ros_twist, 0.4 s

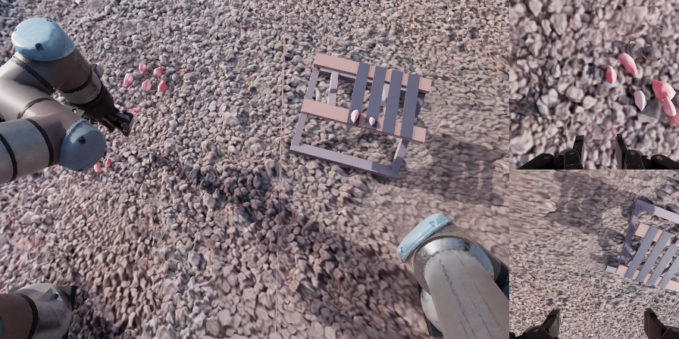R 380 -539 418, 47 2 -88, -2 100 1, 87. L 443 324 71, 0 0 -100, 31 95 0, 36. Camera 66 -5 764, 34 -2 -94, -3 -100 1

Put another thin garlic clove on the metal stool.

right_twist: {linear: {x: 0.000, y: 0.000, z: 0.000}, angular: {x: 0.00, y: 0.00, z: 0.00}}
right_gripper: {position: 0.088}
left_twist: {linear: {x: -0.053, y: 0.032, z: -0.011}, angular: {x: 0.02, y: 0.00, z: -0.06}}
left_gripper: {position: 0.036}
